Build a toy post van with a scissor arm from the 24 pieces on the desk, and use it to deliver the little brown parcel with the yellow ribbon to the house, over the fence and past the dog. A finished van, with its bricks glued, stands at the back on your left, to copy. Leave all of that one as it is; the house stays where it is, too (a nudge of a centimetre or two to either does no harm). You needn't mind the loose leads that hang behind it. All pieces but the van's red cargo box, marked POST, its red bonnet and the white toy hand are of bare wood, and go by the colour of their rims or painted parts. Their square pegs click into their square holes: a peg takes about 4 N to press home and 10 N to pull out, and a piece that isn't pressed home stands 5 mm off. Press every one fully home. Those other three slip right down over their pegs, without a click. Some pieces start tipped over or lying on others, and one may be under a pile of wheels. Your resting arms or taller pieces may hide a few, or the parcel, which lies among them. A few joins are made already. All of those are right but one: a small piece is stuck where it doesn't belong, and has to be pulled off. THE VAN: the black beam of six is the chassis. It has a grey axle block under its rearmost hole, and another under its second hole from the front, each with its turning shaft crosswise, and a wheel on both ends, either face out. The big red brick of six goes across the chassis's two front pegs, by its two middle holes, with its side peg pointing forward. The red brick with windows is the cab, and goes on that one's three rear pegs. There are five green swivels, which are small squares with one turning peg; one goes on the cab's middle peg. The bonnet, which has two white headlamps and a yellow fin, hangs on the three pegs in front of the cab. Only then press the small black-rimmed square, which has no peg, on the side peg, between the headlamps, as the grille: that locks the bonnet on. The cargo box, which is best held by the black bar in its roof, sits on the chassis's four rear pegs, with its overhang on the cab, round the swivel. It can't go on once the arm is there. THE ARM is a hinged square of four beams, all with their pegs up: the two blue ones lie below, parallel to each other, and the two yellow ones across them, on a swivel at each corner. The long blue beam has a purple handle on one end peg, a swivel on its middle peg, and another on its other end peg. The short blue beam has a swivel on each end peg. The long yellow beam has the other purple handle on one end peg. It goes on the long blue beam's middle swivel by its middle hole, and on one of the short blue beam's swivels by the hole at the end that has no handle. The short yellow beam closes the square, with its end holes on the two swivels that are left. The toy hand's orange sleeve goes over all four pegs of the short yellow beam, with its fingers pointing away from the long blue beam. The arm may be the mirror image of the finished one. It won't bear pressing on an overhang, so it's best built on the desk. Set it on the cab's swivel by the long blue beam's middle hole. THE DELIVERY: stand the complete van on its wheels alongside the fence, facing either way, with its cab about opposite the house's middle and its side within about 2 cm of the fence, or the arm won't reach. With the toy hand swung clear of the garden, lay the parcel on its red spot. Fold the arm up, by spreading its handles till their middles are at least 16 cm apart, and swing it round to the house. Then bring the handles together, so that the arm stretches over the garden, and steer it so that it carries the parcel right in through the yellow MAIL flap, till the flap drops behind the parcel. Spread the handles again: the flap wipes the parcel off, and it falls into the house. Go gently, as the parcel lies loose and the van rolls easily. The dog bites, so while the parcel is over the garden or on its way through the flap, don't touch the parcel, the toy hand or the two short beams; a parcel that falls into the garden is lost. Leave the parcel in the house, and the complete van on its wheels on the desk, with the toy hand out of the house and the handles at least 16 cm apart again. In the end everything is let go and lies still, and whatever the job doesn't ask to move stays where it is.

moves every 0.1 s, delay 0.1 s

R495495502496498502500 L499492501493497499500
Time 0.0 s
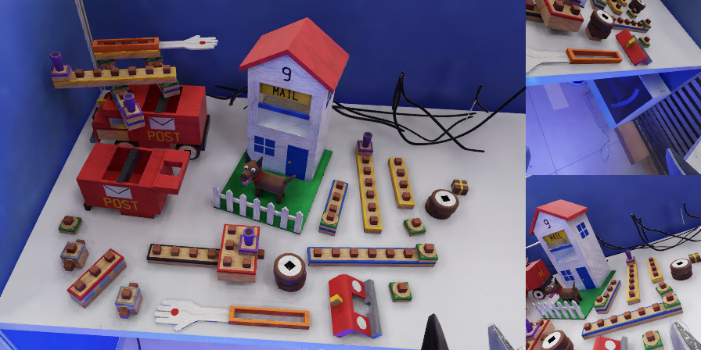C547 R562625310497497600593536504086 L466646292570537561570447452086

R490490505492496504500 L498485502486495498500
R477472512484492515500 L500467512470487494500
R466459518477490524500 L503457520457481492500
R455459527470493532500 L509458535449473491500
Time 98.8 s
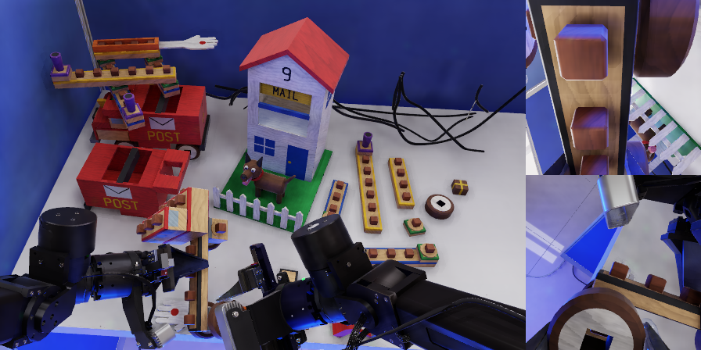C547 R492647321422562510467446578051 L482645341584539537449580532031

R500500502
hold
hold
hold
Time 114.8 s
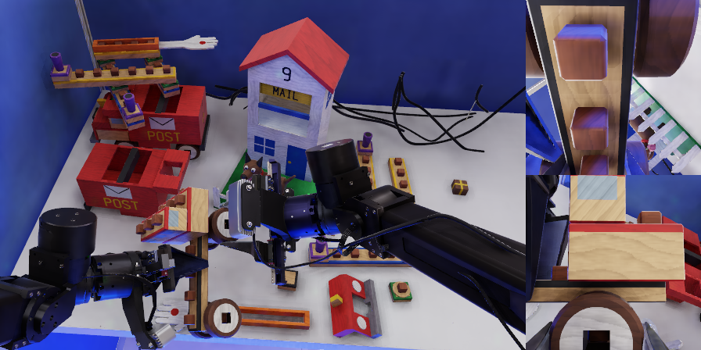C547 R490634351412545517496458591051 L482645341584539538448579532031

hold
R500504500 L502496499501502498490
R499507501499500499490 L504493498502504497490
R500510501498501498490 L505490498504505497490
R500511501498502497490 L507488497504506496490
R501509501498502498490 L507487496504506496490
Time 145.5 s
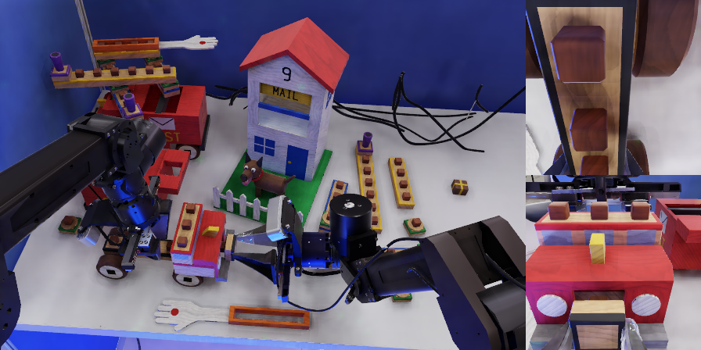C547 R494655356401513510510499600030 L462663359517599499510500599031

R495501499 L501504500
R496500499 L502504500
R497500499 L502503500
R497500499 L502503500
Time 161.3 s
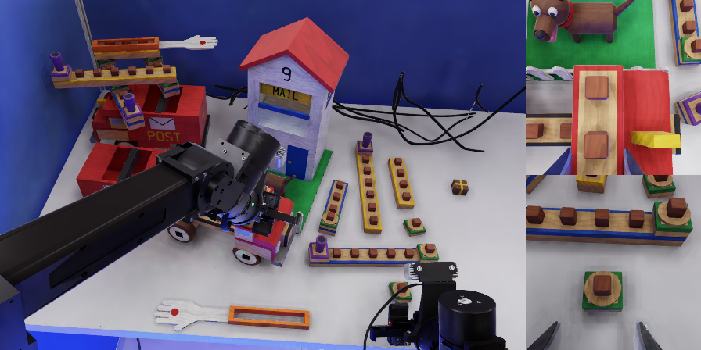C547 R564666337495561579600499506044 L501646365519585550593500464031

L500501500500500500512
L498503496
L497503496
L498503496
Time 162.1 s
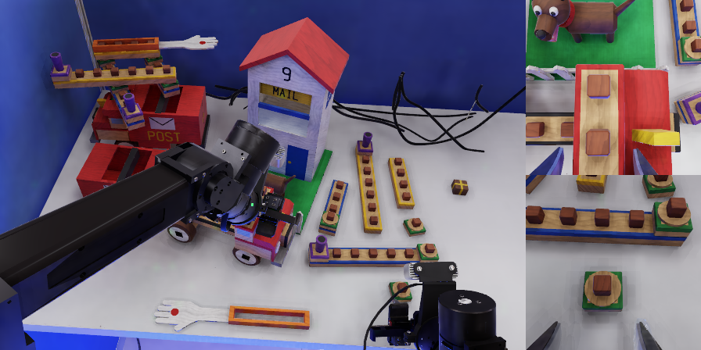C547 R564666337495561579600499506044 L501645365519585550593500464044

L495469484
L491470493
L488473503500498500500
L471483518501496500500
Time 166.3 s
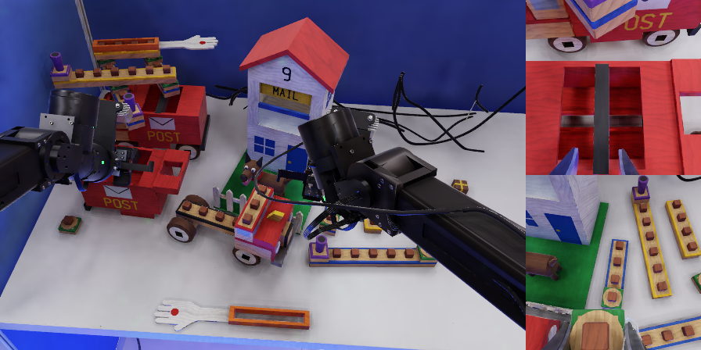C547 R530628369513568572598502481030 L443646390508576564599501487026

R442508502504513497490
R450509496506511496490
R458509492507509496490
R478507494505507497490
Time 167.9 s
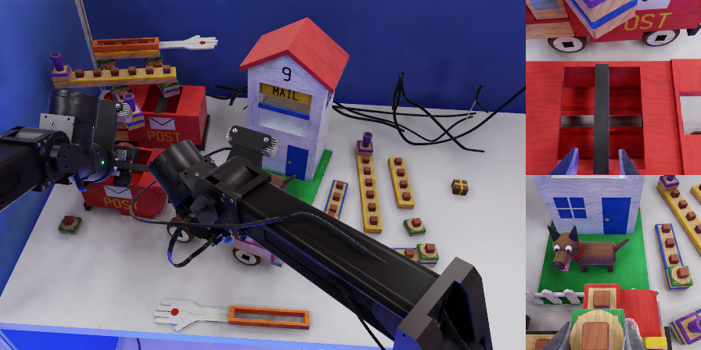C547 R502636369529561574593499464030 L443646390508576564599501487026

hold
R500503499
R499507497500499501490
R499507498
R498503500
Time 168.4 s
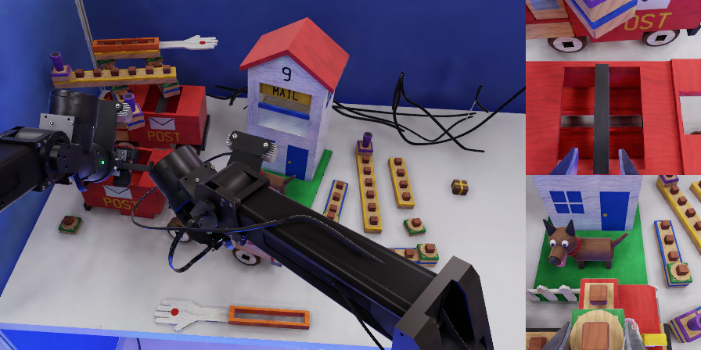C547 R502638368530561574593498464030 L443646390508576564599501487026

hold
hold
hold
hold
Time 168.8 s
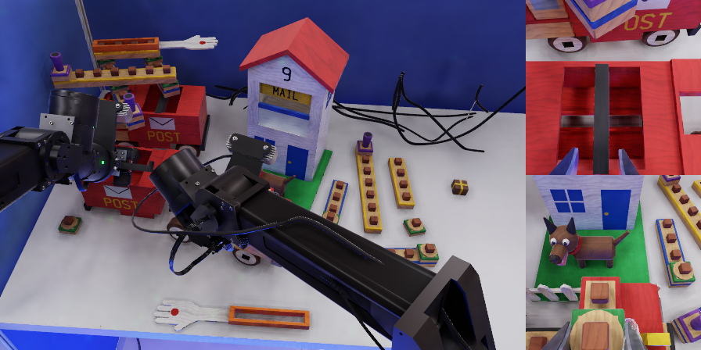C547 R502639368529561574593499464030 L443646390508576564599501487026

hold
hold
hold
hold
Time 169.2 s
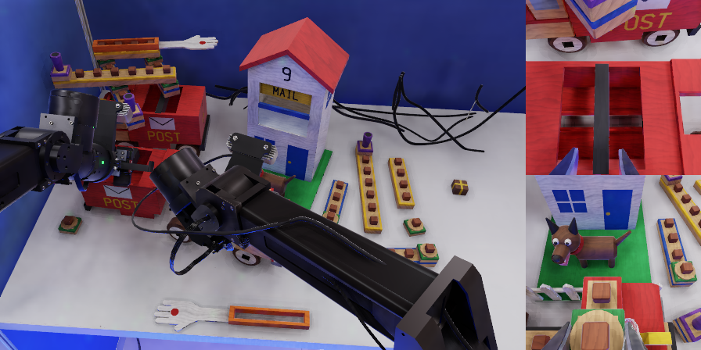C547 R502638368528561574594500465031 L443646390508576564599501487026

R501503500
R501505500
R501506501
R500505501
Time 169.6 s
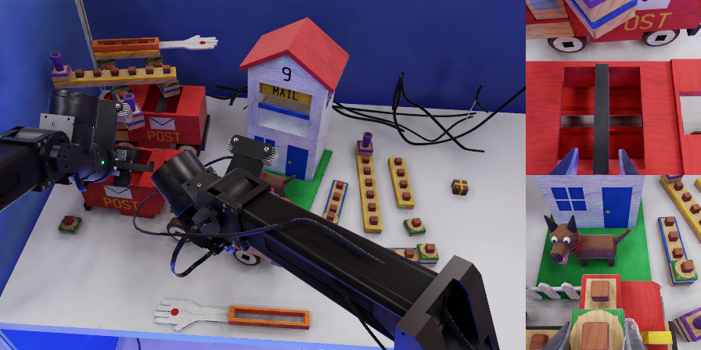C547 R502640368528561574594500465031 L443646390508576564599501487026

R500503500
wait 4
R500505499498500500490
R500509497497500500490
R500514495495499499490
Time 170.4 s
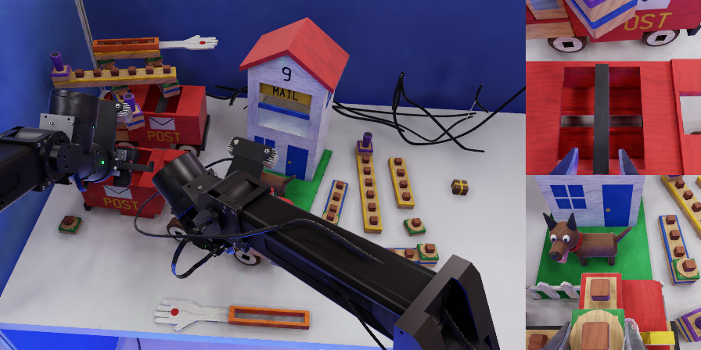C547 R502640368528561574594500465031 L443646390508576564599501487026

R499518494494498499490
R499522492492498498490
R499526490490497498490
R499530488489497498490
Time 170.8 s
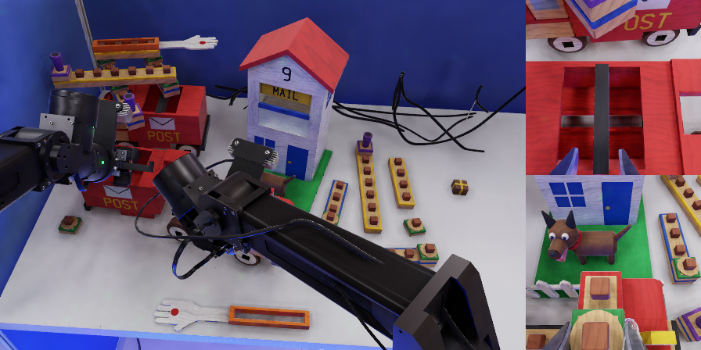C547 R502641368528561574594500465031 L443646390508576564599501487026

R497533487487496498490
R496534486486495498490
R496538485485495499490
R496537485486495499490
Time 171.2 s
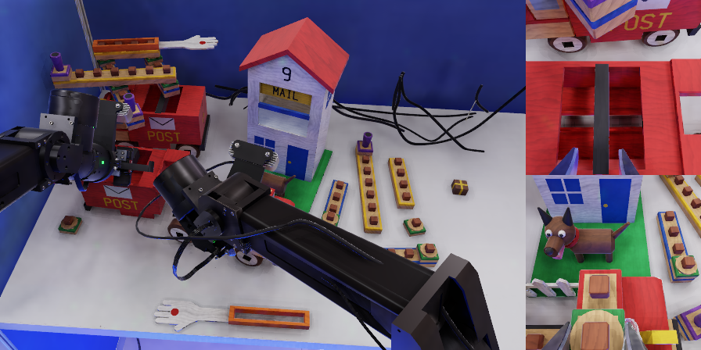C547 R503642368528562573593499464031 L443646390508576564599501487026

R496536485486495499490
R496536485485495499490
R496536486485495499490
R496536485485495499490
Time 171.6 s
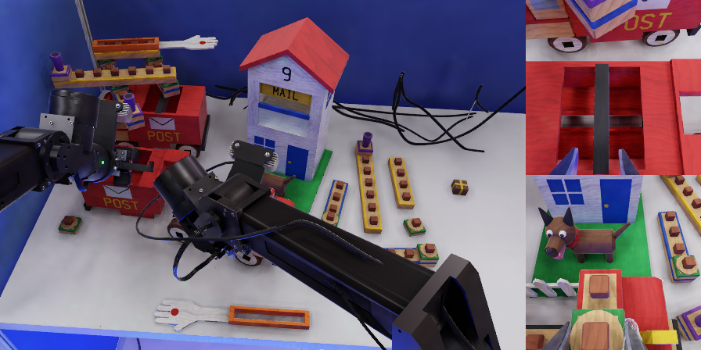C547 R502642368528562574593500465031 L443646390508576564599501487026

R496536485485495499490
R496536485485495499490
R496536485485495499490
R497531488488496499490
R497525490490497500490
R498515495494498500490
R499504499499500500490
R500501500500500500490
R500499502501500500490
R499500501501500500515
R500500501501501500515
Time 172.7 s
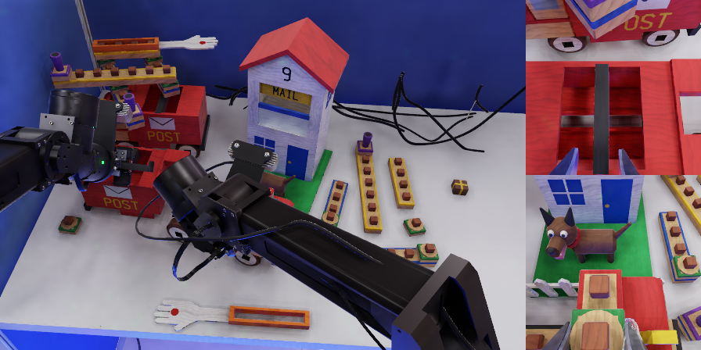C547 R502642368528561574594500465031 L443646390508576564599501487026

R500500501500501500513
hold
hold
R501503500
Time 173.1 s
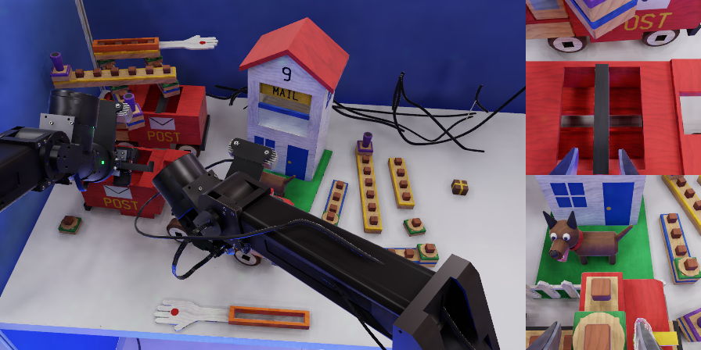C547 R502641368528561574594501465045 L443646390508576564599501487026

R501502500
R499496495
R496490489
R492481481
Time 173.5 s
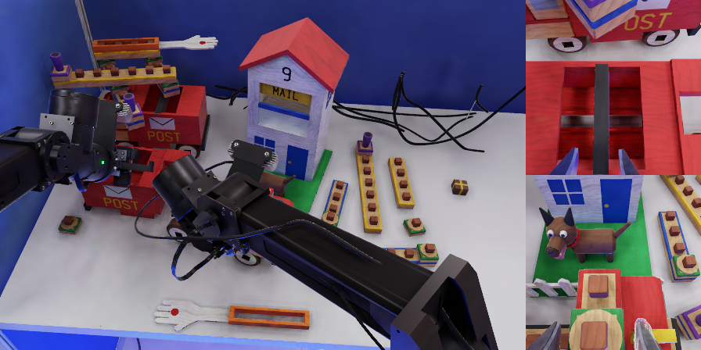C547 R502642368528562573593500464045 L443646390508576564599501487026

R491472476
R503470487499500499500
R514473499496499497500
R538486513487497494500
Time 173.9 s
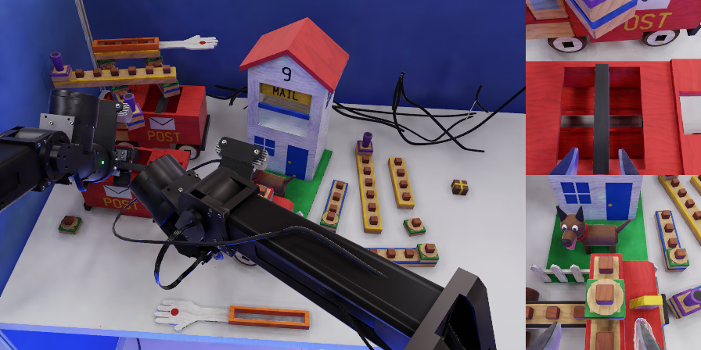C547 R500633362528562573594499465045 L443646390508576564599501487026

R553496519480494491500
R565503519475492491500
R566504515474489493500
R566507508473487496500
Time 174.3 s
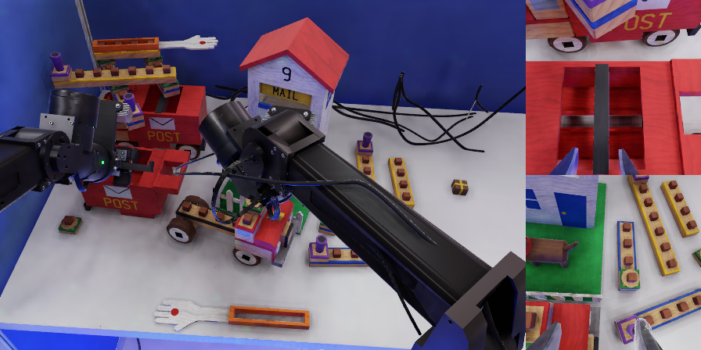C547 R521631370532575558594483471045 L443646390508576564599501487026

R565506504474486499500
R565503498475484502500
R565502494477483505500
R564504489478481509500
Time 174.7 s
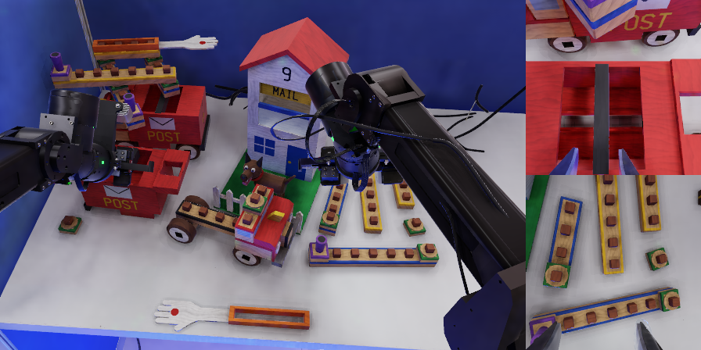C547 R548633372525590536597477490045 L443646390508576564599501487026

R563503488481481512500
R555509492486482514500
R546518497489483515500
R523537509492487511500 L501506505
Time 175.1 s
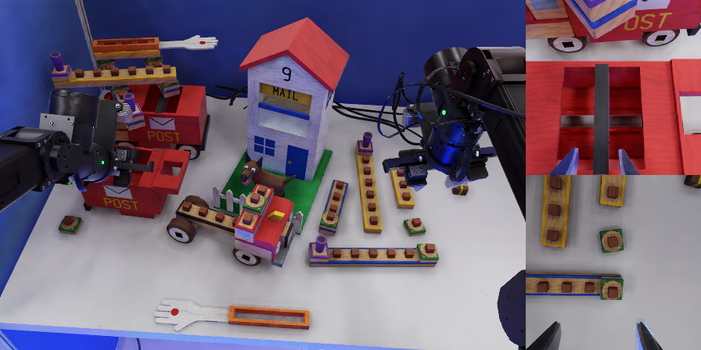C547 R574635370508598519599490511045 L443646390508576564599501487026

R507548517495491507500 L502512511
R495551522498494504500 L503519516
R495550521500497503500 L503520518
R496536515 L503515514
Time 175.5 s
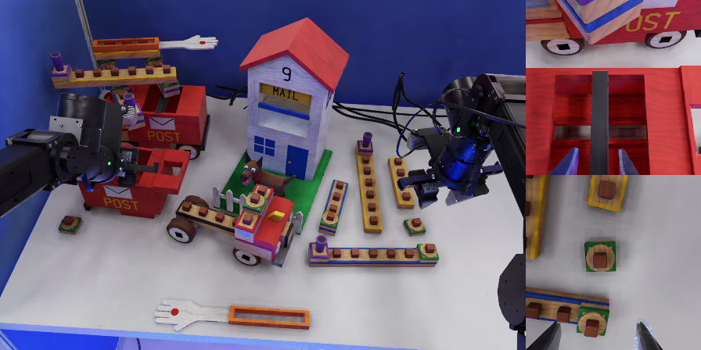C547 R579653375500599512598498520045 L444651394508576564599501487026

R496523509 L502510510
R496509505 L501504506501501500475
R496503502 L501500503500501500475
R496501501 L500499501500501500488
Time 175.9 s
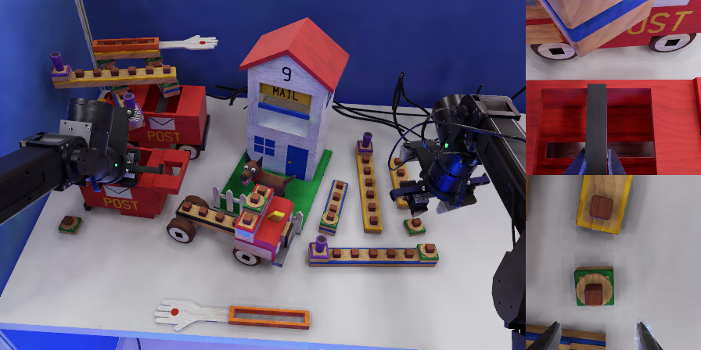C547 R579661378500599513598498520045 L444655397508576564599501487012

R496501500 L500499500500500500489
R496501500 L501499500500501500489
R496501500 L500499500500500500489
R497501500
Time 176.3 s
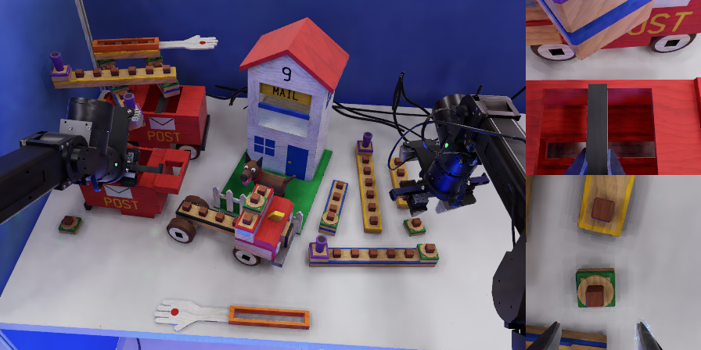C547 R579661379499599513598498520045 L444655397508576564599501486012

R498501500
hold
hold
hold
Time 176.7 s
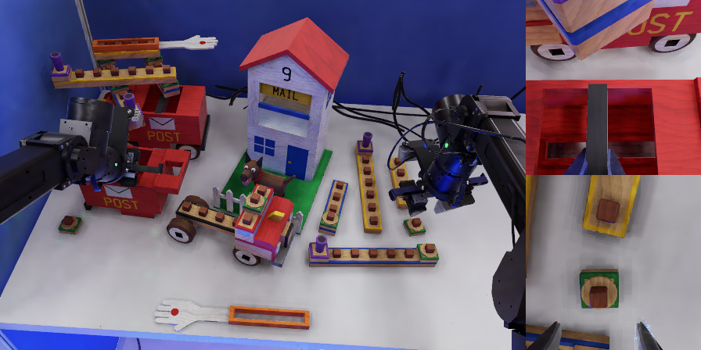C547 R578661379498599513598499520045 L444655397508576564599501486012

L500492499
L500485498
L501471490
L501458483
L504447486503501499490
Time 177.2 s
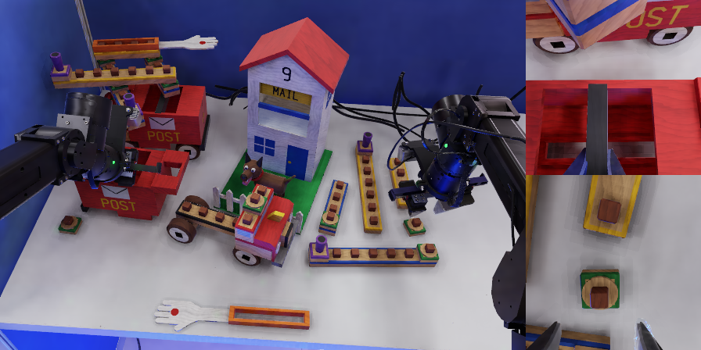C547 R578661379498599513598500521045 L444651394508578562599501486012

L507448490
L521461483501503500490
L535470474501505500490
L544481467501507499490
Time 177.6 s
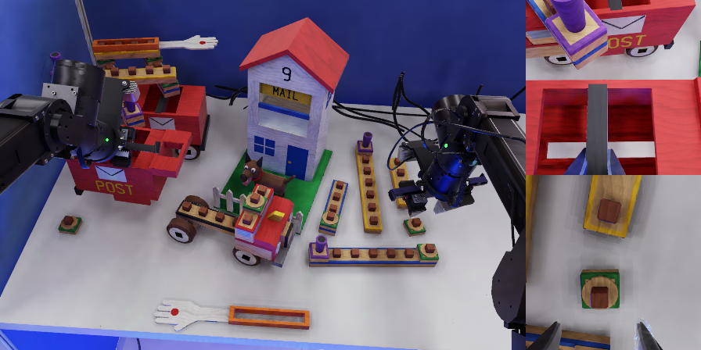C547 R578661379498599513598500521045 L449635389510577563598501483012

L544489464501507499490
L539494463501506500490
L538494463502506499490
L534495464503505499490
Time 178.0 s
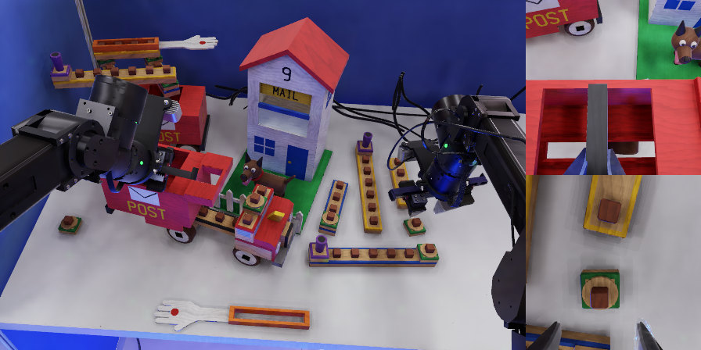C547 R578661379498599513598500521045 L466633374518579559596500471012

L531498465503505499490
L519502479504503499490
L509504491503501499490
L502500501504498499490
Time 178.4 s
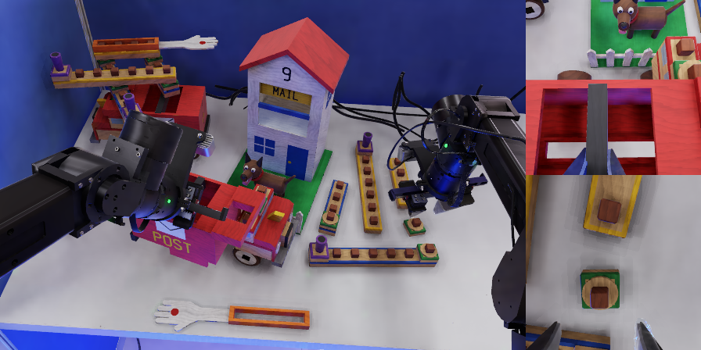C547 R578661379498599513598500521045 L477634361523579557593500463012

L500496503503498499490
L499493504503498499490
L500493503503499499490
L500493503503499499490
